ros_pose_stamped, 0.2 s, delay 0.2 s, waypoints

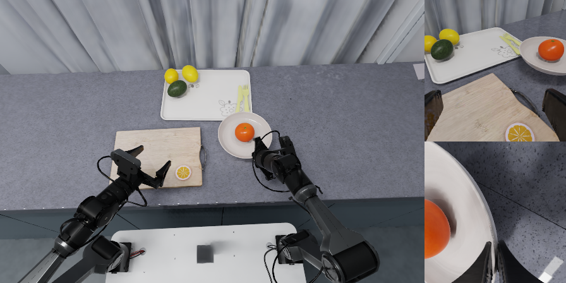R 287 -194 68, 50 17 -85, -80 -28 -53, 4. L 245 136 189, 81 -52 -29, -54 -84 0, 97. Camera -92 -36 896, 47 -1 -88, -4 -100 -1
right_pose: {position: {x: 0.2872, y: -0.1939, z: 0.0681}, orientation: {x: -0.783, y: 0.558, z: -0.160, w: 0.223}}
right_gripper: {position: 0.0040}
left_pose: {position: {x: 0.2448, y: 0.1363, z: 0.1886}, orientation: {x: 0.770, y: -0.227, z: 0.572, w: 0.167}}
left_gripper: {position: 0.0968}

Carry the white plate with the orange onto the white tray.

right_pose: {position: {x: 0.4427, y: -0.1275, z: 0.0858}, orientation: {x: -0.781, y: 0.558, z: -0.163, w: 0.228}}
right_gripper: {position: 0.0000}
left_pose: {position: {x: 0.2453, y: 0.1361, z: 0.1893}, orientation: {x: 0.771, y: -0.230, z: 0.569, w: 0.166}}
left_gripper: {position: 0.0974}
